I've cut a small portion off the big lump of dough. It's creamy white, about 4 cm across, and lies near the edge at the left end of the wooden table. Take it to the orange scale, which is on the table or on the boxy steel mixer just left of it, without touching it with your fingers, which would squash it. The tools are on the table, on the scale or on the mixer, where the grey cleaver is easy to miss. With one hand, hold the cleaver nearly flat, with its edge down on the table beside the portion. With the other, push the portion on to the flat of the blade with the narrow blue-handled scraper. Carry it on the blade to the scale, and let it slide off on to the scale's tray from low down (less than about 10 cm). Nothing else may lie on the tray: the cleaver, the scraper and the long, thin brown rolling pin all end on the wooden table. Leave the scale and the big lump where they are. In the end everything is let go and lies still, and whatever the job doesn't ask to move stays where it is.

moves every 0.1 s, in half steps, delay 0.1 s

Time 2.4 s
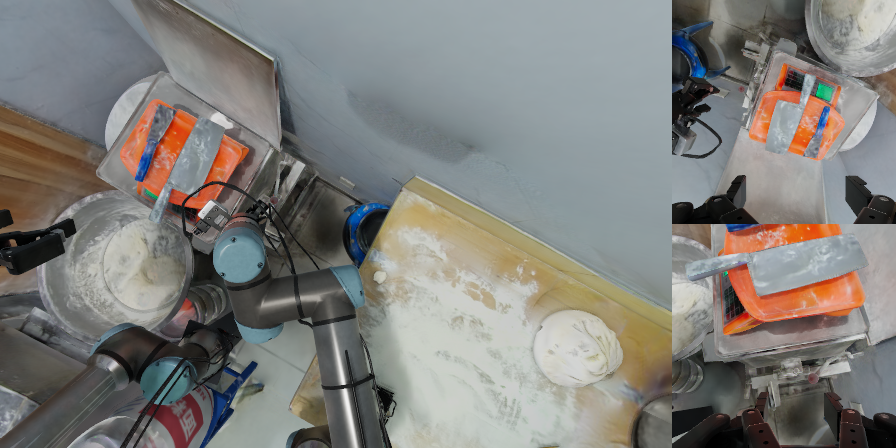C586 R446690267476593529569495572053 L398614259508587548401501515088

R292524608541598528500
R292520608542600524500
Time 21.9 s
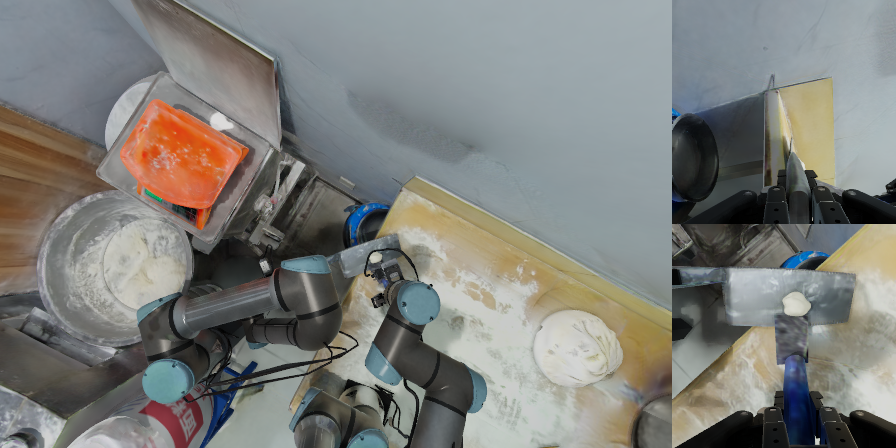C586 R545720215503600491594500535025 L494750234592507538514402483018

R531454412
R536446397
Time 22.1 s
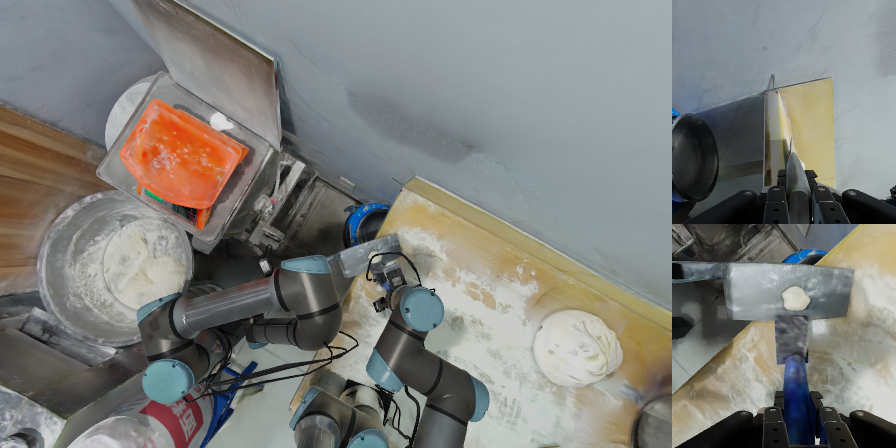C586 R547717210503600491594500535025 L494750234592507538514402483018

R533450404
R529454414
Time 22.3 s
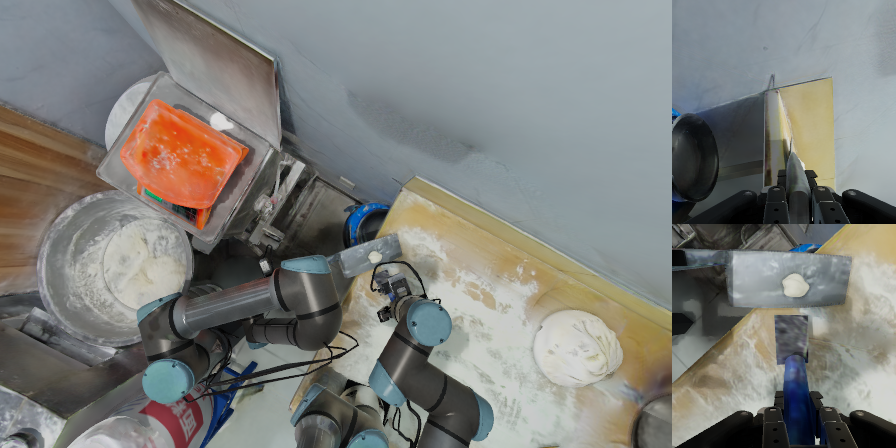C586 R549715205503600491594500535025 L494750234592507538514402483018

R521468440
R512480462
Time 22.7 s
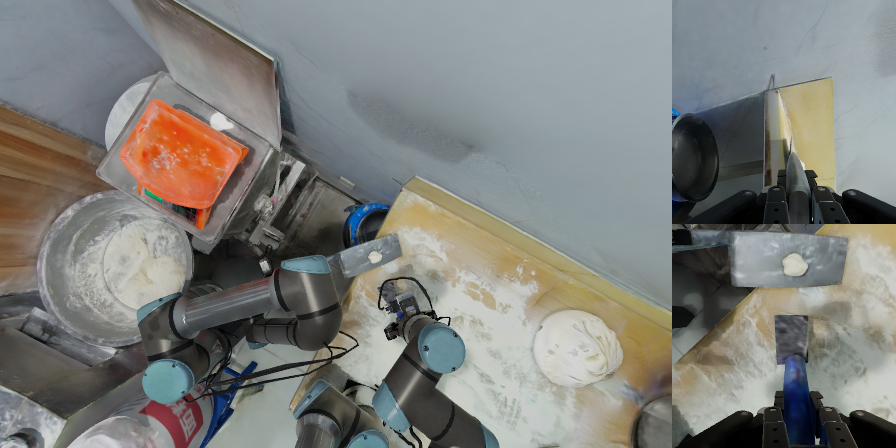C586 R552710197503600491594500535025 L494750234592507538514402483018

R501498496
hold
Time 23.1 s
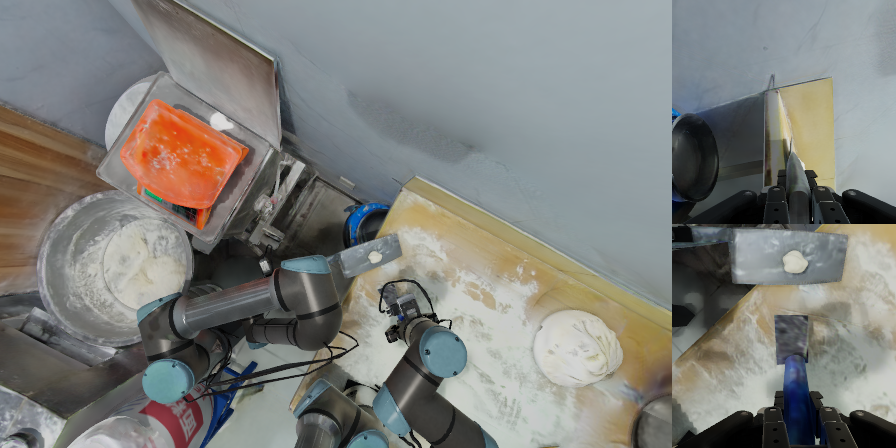C586 R552710196503600491594500535025 L494750234592507538514402483018

hold
R508498501507498503490 L502496502498498498490
R516498499513494504490 L504494501493498497490
R536508494524488510490 L509486503485498492490
R553518490535484515490 L515482504476498490490
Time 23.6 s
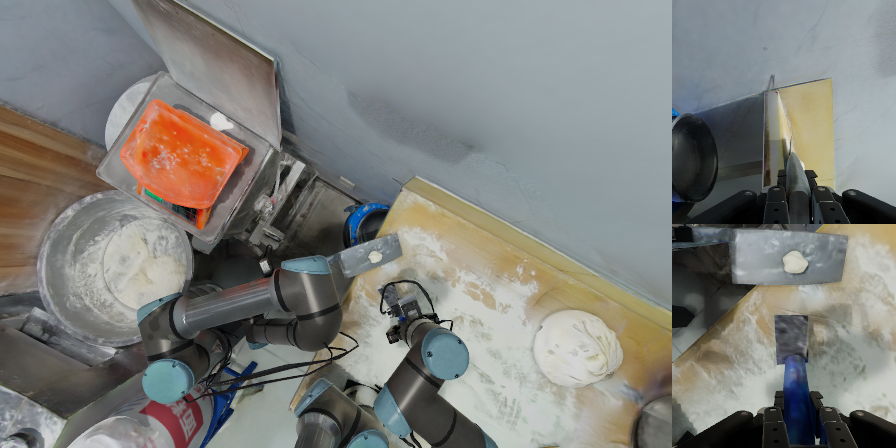C586 R553710196502600494593500536025 L494749234592507538513402485018

R563540478544478519490 L516464510472500486490
R568560469550474522490 L517448516470500487490
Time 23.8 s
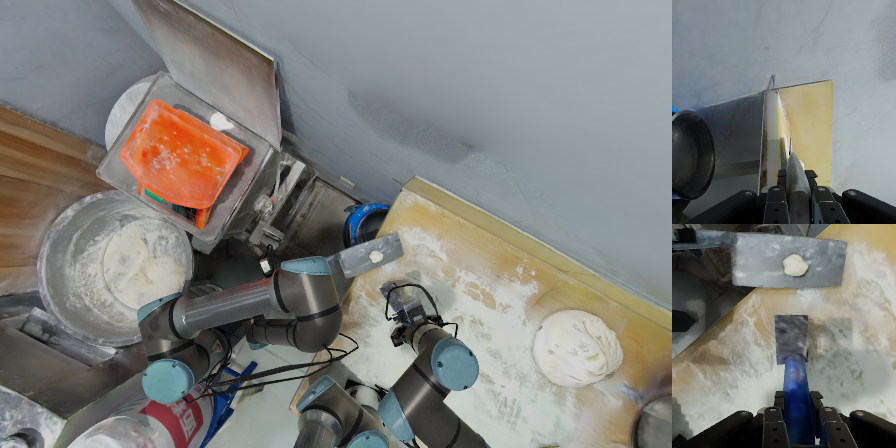C586 R555711196499600500592501538025 L495749234592506538512401488018

R562576458555472526490 L503416532474498488490
R555588451557472527490 L491390548480496491490
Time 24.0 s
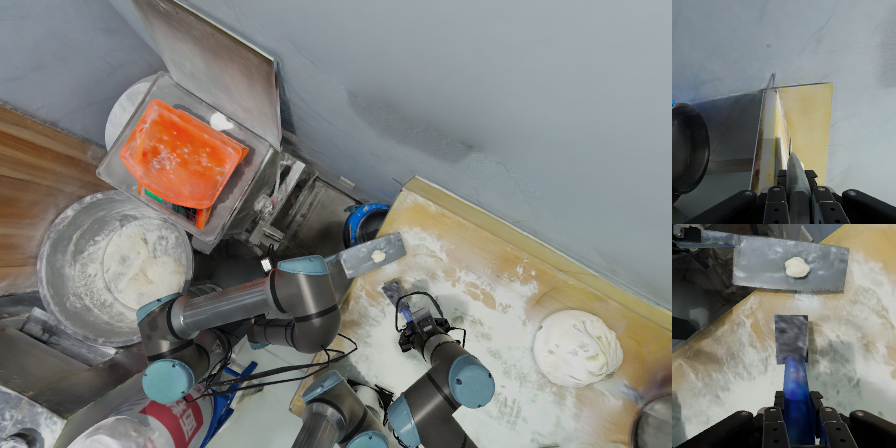C586 R561715193492599512589502545025 L496745235592506538508400496018

R544594443557472529490 L466370568487492496490
R535596438558472531490 L444358584492490499490
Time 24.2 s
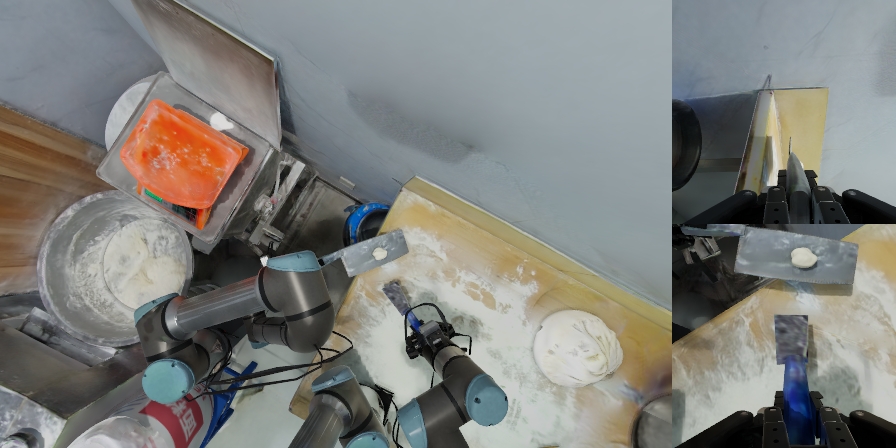C586 R563719191487597520587502549025 L496740237592506538507400499018

R524598433558472533490 L420356594494486501490
R516600433556472536490 L400358599496484503490
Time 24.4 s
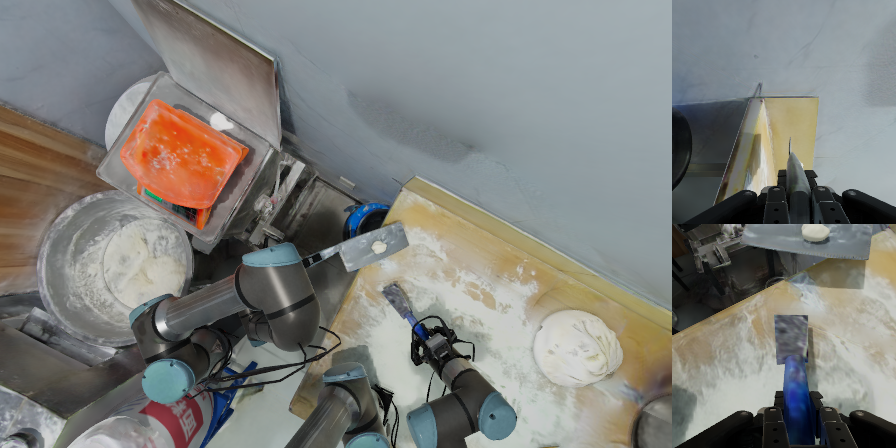C586 R565725187479593529584502554025 L494731242591506540506400501018

R506600432555472538490 L382364598497482505490
R500602433553472540490 L371370595497480505490
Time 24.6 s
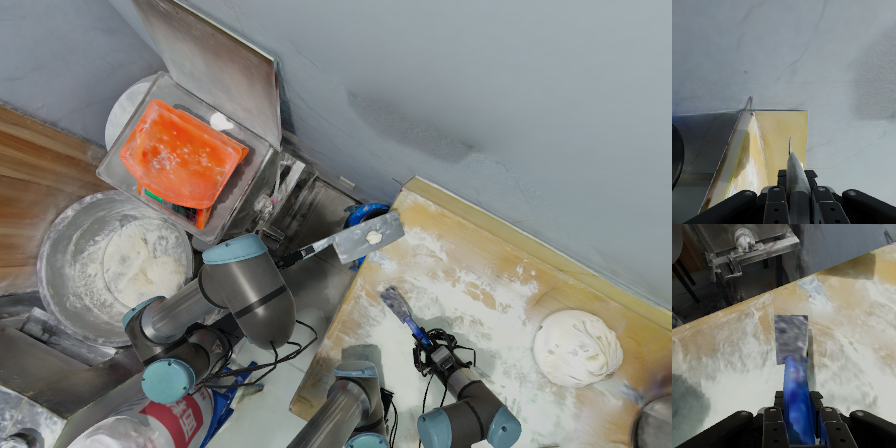C586 R567733181468586540579502561025 L487720250590507544507400503018

R495600440549474539490 L358378591497478505490
R492600449544476536490 L350384586497476505490
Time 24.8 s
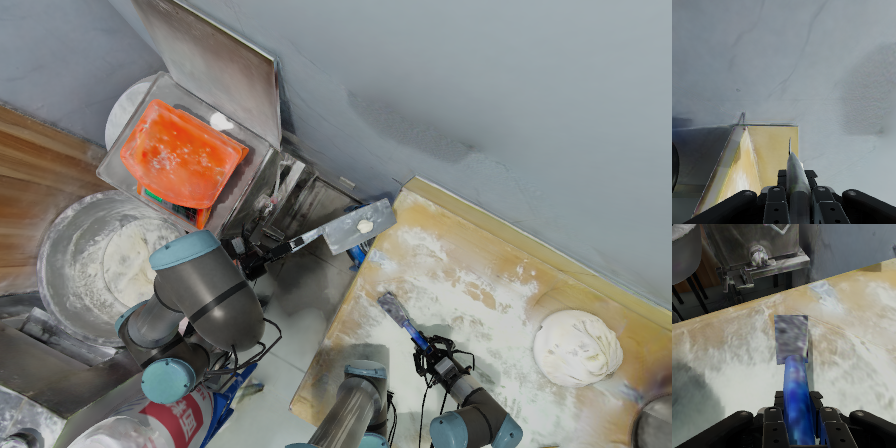C586 R567739177458578546575502566025 L479713256588508547508400504018

R490590465535482527490 L339392582497474507490
R492582475525486520490 L332400577497472507490
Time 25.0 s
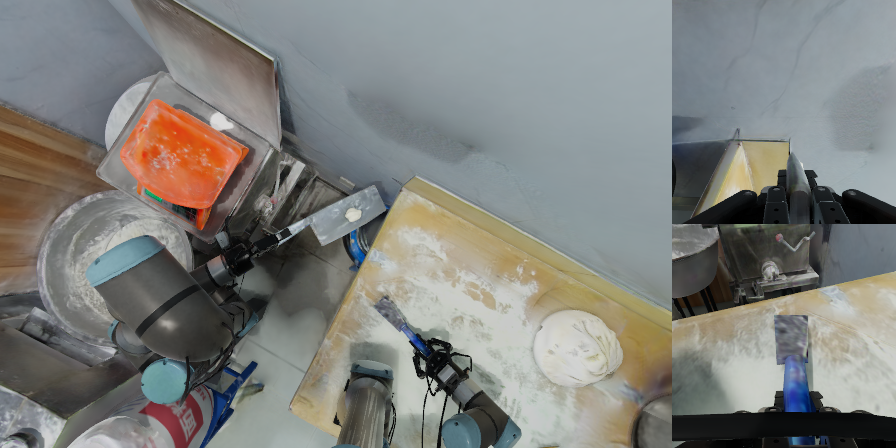C586 R566744175452572550573501569025 L472707260586509551508400504018

R494562487516492512490 L324408568497472507490
R497548492509496507490 L320416563495470507490
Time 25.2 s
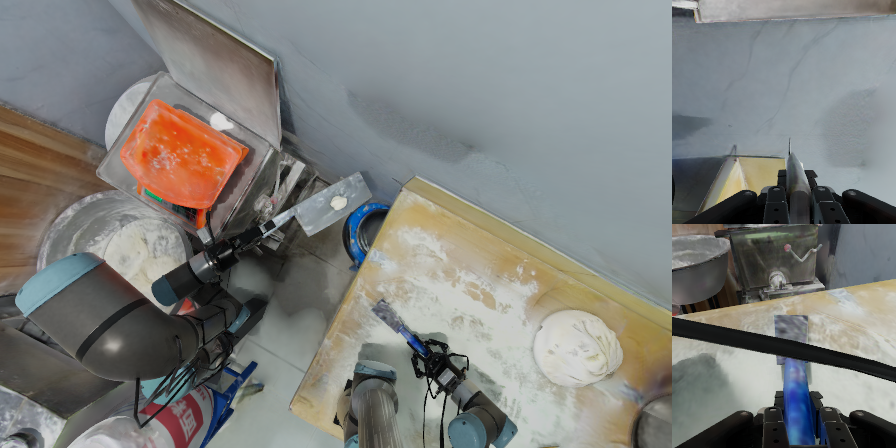C586 R566749173447567552570500571025 L462701265583511555509401505018

R497530496 L312424556495468507490
R500518498 L309430548495468505490
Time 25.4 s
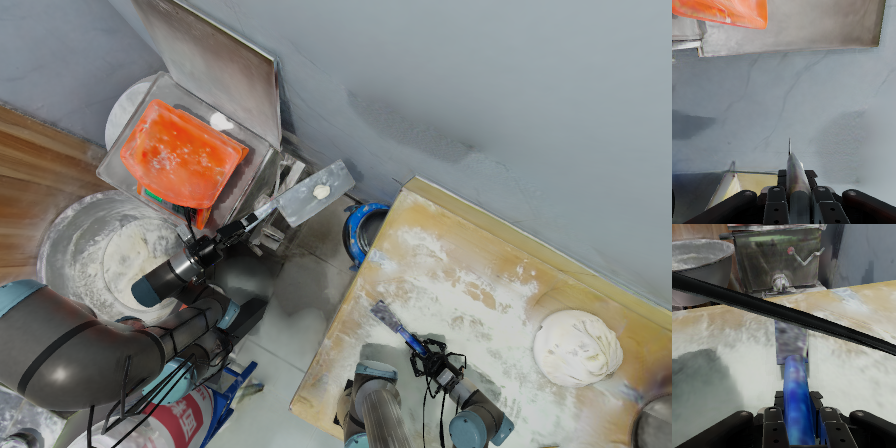C586 R566752173445565553569500572025 L449695270578513561511401507018

R500510500 L304440541495466505490
R500506500 L301446535495464505490
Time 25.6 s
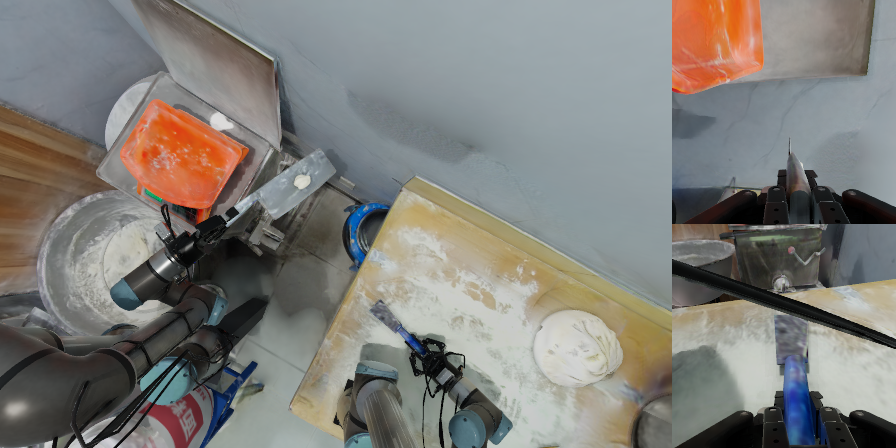C586 R565753173445564553569500572025 L437691273573514566511401509018

L296454528497464505490
L295462522497462505490
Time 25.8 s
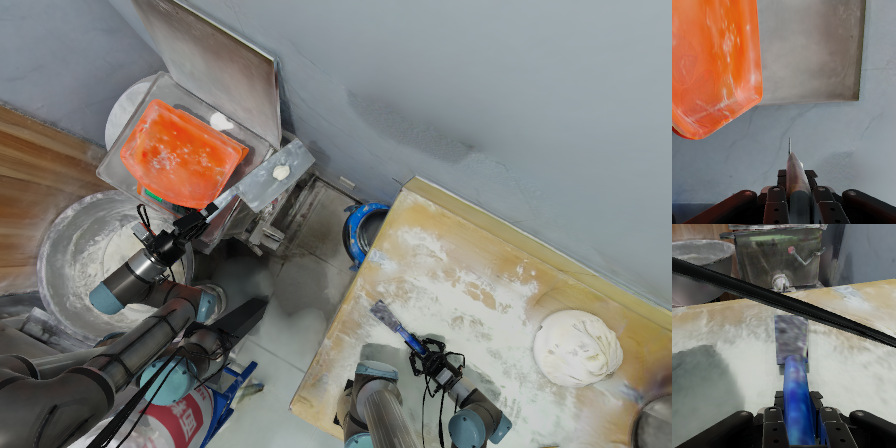C586 R565754173445564553569500572025 L425688275568516572511401511018

L292470517496462503490
L291478511496462503490
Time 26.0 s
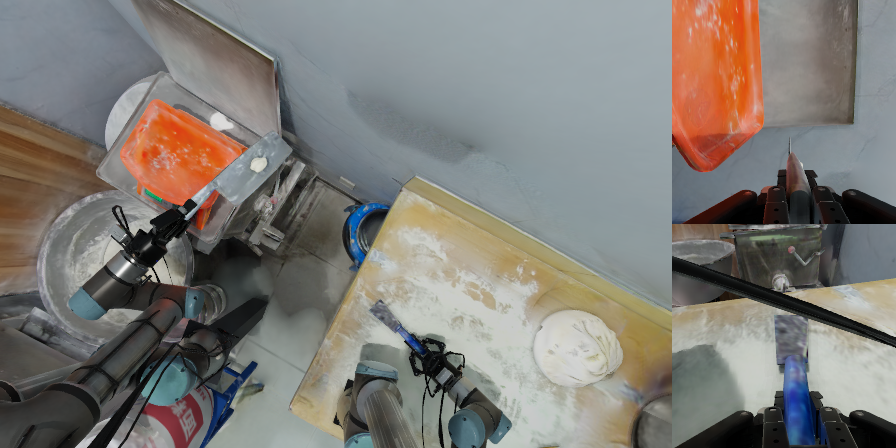C586 R565754173445564553569500572025 L416686276564517575511401512018

L290484503498460502490
L289490497498460500490
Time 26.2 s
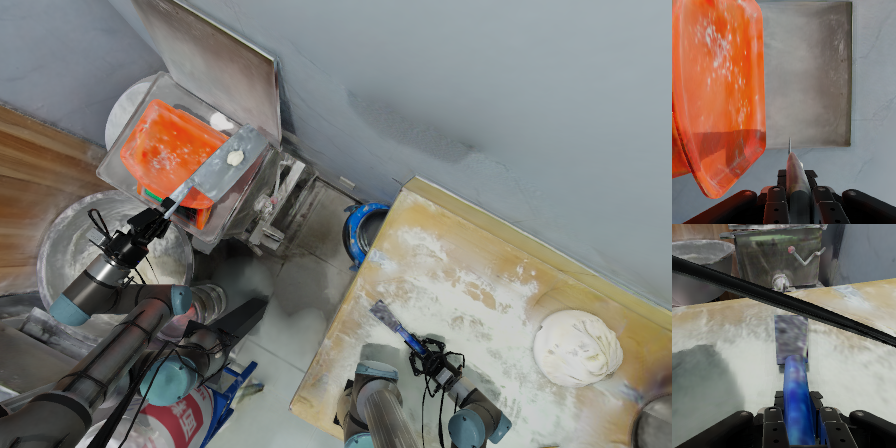C586 R565754173445564553569500572025 L401684277556518581511402514018

L288498489500460500490
L289504485500460500490
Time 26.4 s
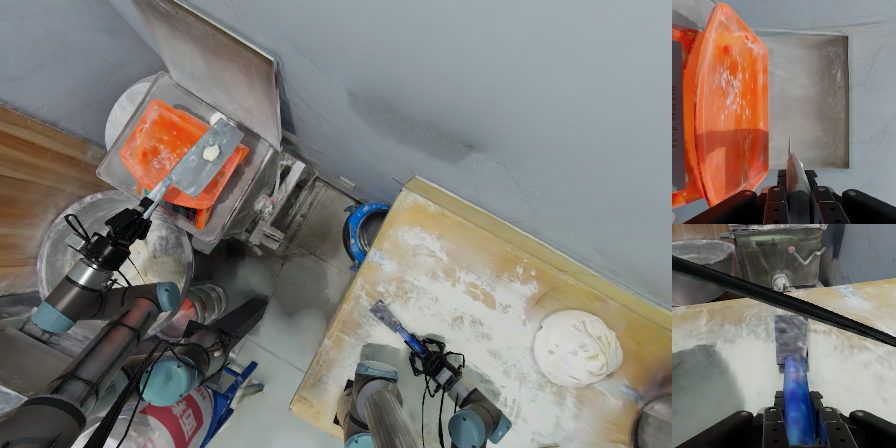C586 R565754173445564553569500572025 L391684277550518585510402515018

L303514482503462504490
L315520481503464506490
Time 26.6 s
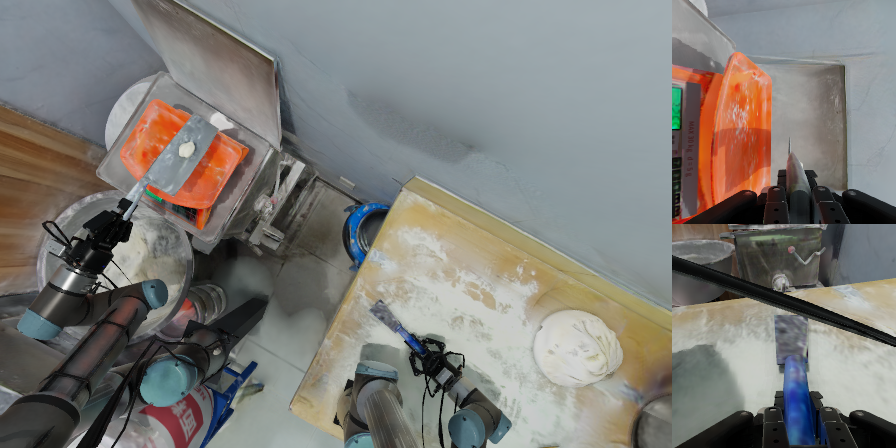C586 R565754173445564553569500572025 L379684276543518588509402516018

L360516484507474519490
L399508488511480531490
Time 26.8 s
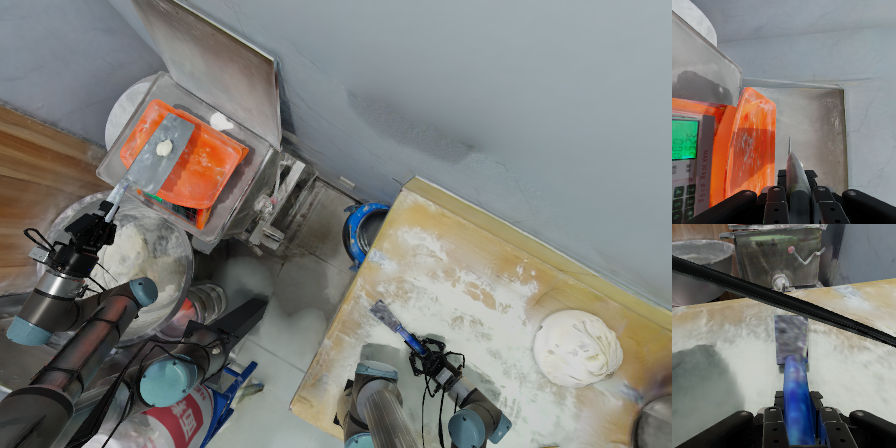C586 R565754173445564553570500572025 L367685275536518592509402516018

L444496493513490545490
L477486496513496555490
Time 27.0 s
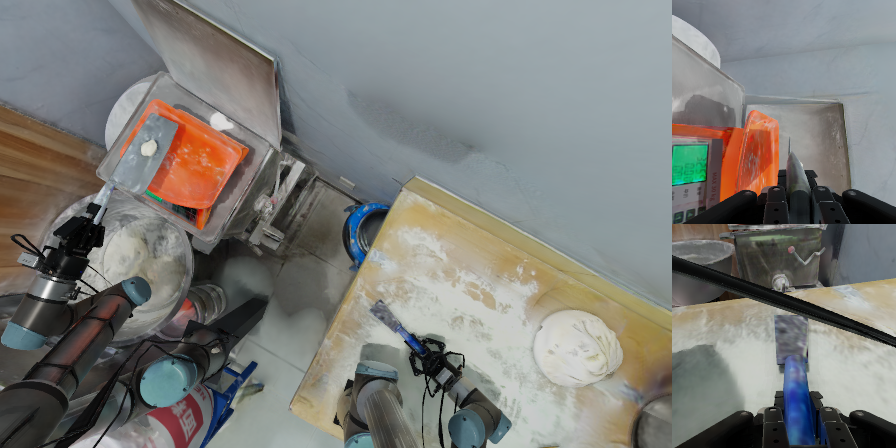C586 R565754173445564553570500572025 L360686274530518594515402514018

L504480497514500563490
L520476497513502567490
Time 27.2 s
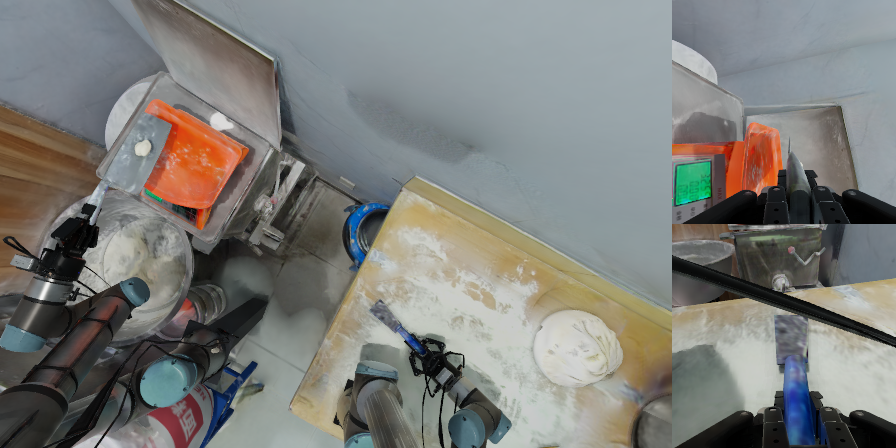C586 R565754173445564553570500572025 L358685273527518595527404511018

L530478495513504567490
L534480495512504565490
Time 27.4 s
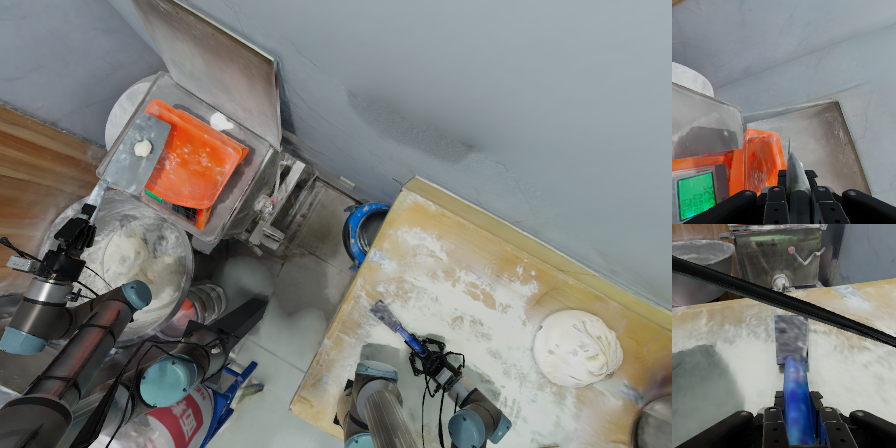C586 R565754173445564553570500572025 L360683273525519595540409508018

L530484495511504555490
L526488496509502543490
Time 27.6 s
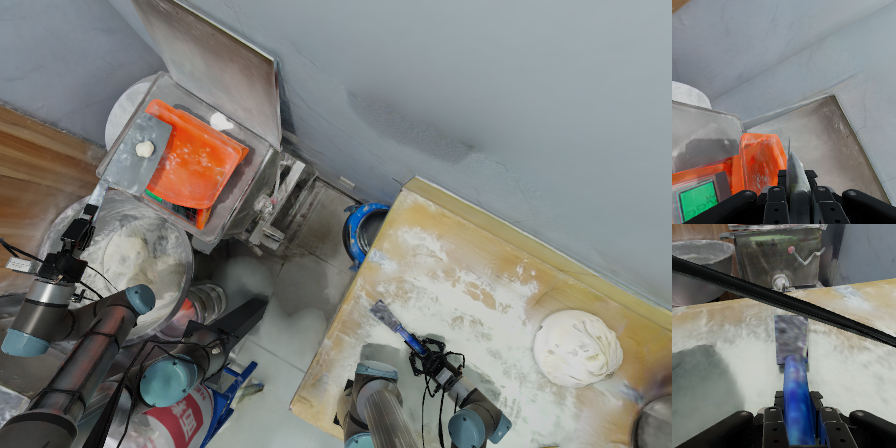C586 R565754173445564553570500572025 L362682273523520595552415505018

L518492497507502529490
L512496498503500518490
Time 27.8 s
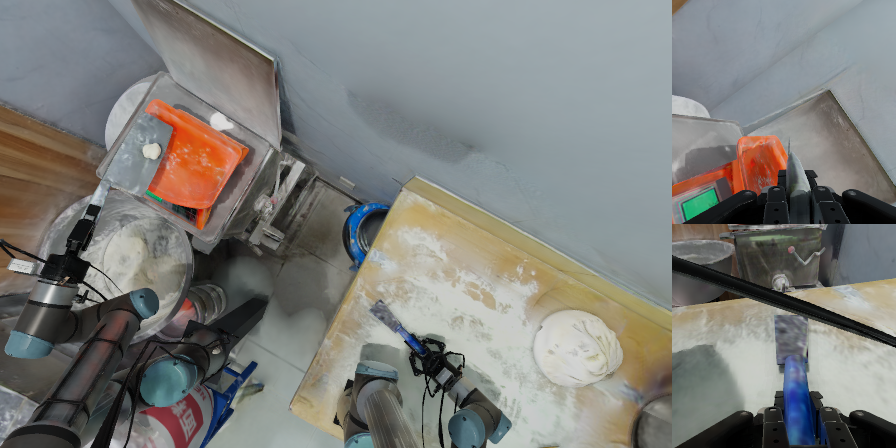C586 R565754173445564553570500572025 L363681273522520595559420504018

L506498499502500510490
hold
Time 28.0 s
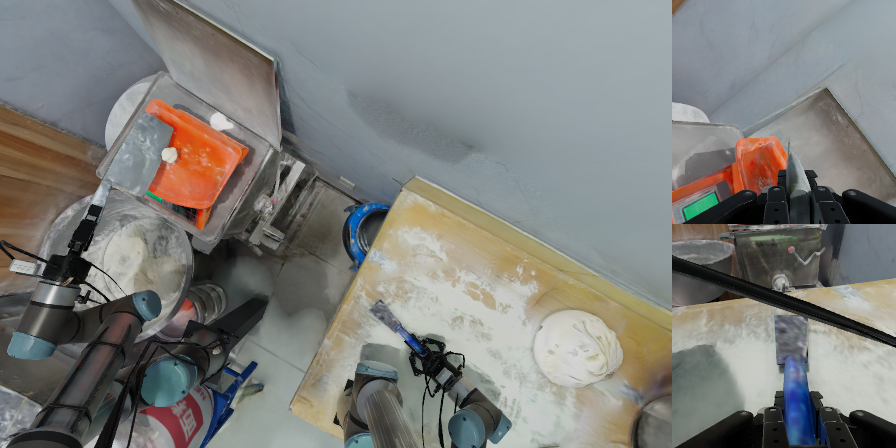C586 R565754173445564553570500572025 L364681273521520596562422503018

hold
hold
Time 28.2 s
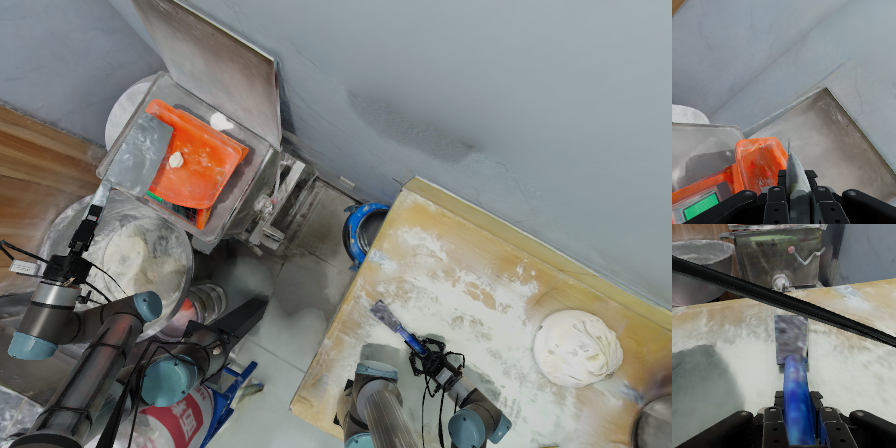C586 R565754173445564553570500572025 L364681273521520596563422503018

hold
hold
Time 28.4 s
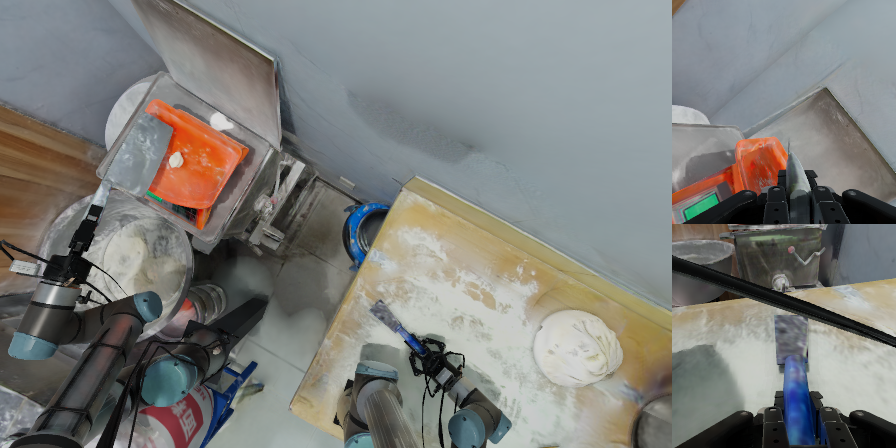C586 R565754173445564553570500572025 L364681273521521596563422503018

R500498500500500500528 L494492501
R500498500500500500528 L488482500
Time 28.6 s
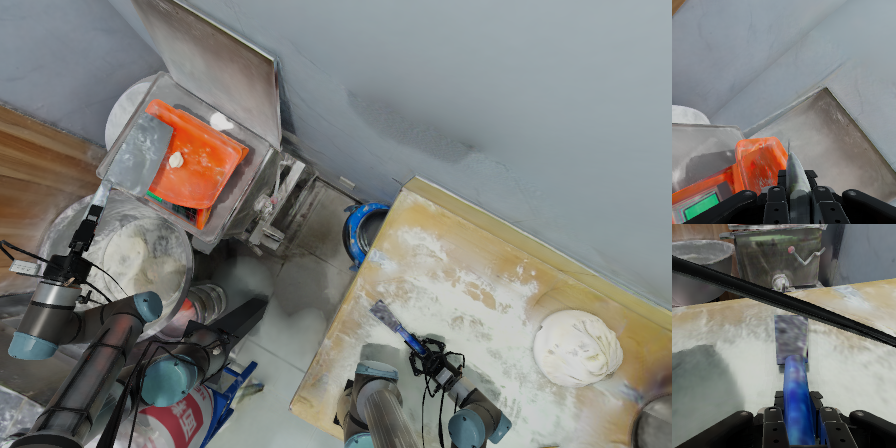C586 R565754173445564553570500572025 L364681273521521596563422503018

R500496500500500500528 L482460501500502498490
R502496500500500500528 L478438501500504498490
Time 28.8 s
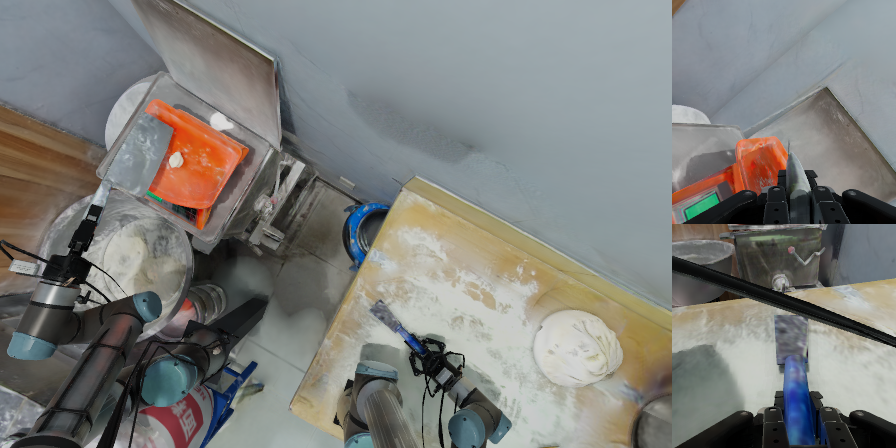C586 R565754173445564553570500572026 L364680273521521596563422503018

R505480495500500500527 L517430505499514496490
R509464491500500500512 L556428509499524492490
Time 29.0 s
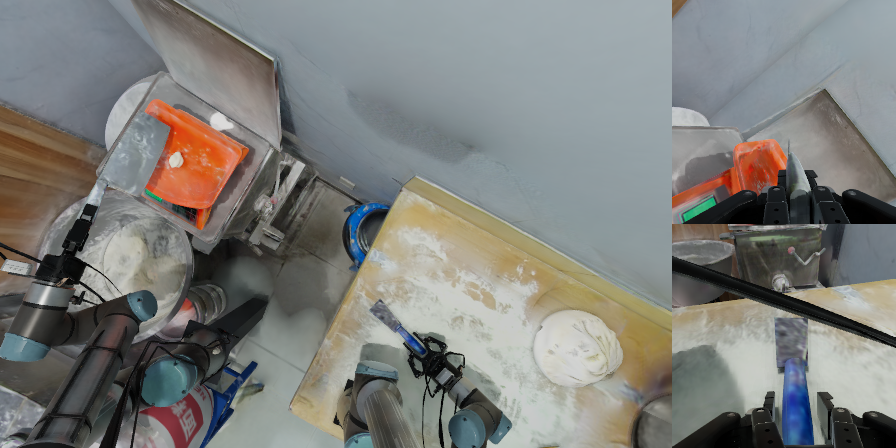C586 R566753173445564553570500572053 L363676273522521595562422503018

R518424483 L616450516498534488490
R525390476 L662470523498542484490
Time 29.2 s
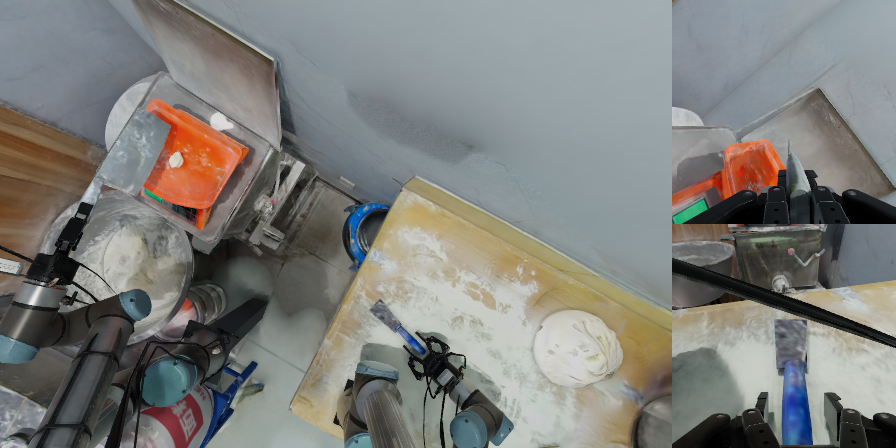C586 R566752172445564553570500572053 L365673273526521594562421501018

R528366471 L696498524495546481490
R530354471 L714518523493548479490
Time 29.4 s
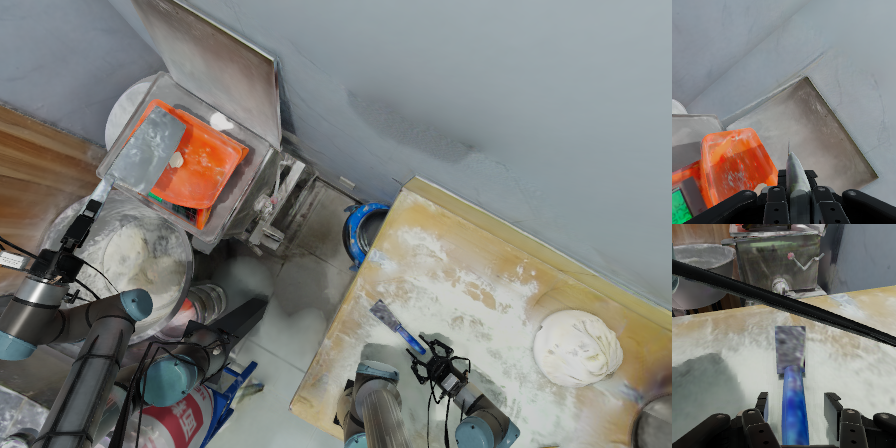C586 R568744171445564553570500572053 L377671275537521591558419495018

R523376476 L721538518492548477490
R517404481 L723556514490546477490
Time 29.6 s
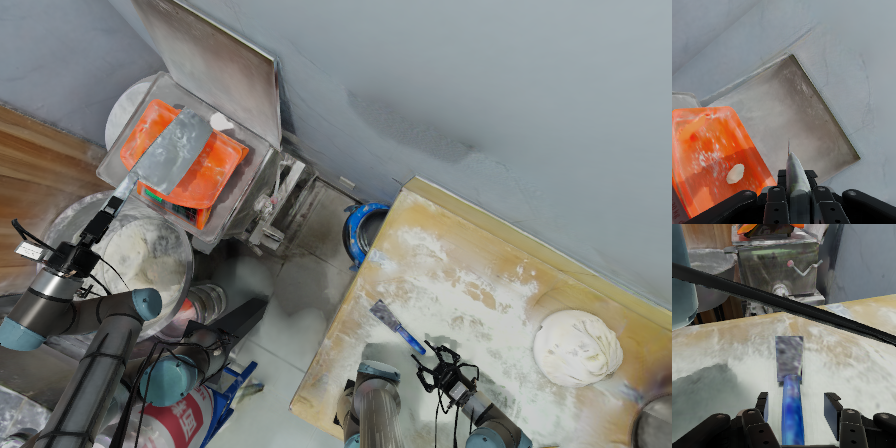C586 R570735169445564553570500572053 L390672277547520586554416490018

R510438488 L724568505488544478490
R505464493 L723576499488542478490
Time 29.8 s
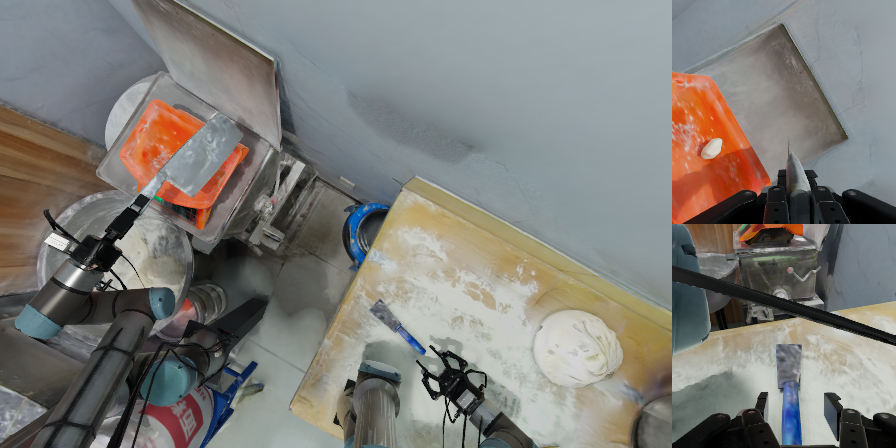C586 R571731168445564553570500572053 L400674277553519582550414488018

R503482495 L719584490486540478490
R502492498 L716590482487538480490
